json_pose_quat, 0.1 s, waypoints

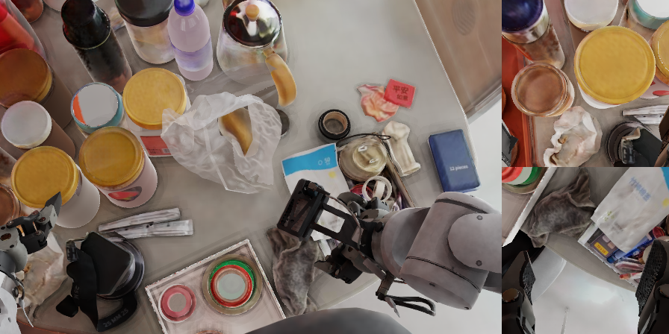R 284 -166 172, 31 29 -91, 70 -71 1, 88. L 456 235 208, 79 -13 -59, -15 -99 0, 121. Camera 190 -16 1019, 25 -8 -96, -31 -95 0
{"right": {"position": [0.284, -0.166, 0.172], "rotation": [0.080, -0.902, -0.373, -0.203], "gripper": 0.088}, "left": {"position": [0.456, 0.235, 0.208], "rotation": [0.036, 0.890, -0.069, 0.449], "gripper": 0.121}}

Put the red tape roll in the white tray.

{"done": true}
